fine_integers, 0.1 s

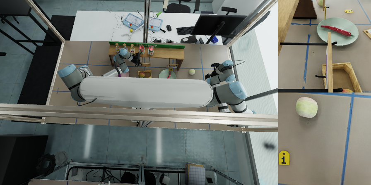R 354 -744 226, -5 3 -100, 10 -99 -4, 88. L 525 39 201, -3 -64 -77, -100 3 2, 7. Camera -233 23 1540, 29 2 -96, 4 -100 -1
35396,-74446,22584,-31012,-1544,746,8760,52484,3851,20055,17892,-18300,6329,663

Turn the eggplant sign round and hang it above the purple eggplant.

35399,-74444,22586,-31012,-1545,745,8760,51813,3964,20439,17890,-18008,5883,10
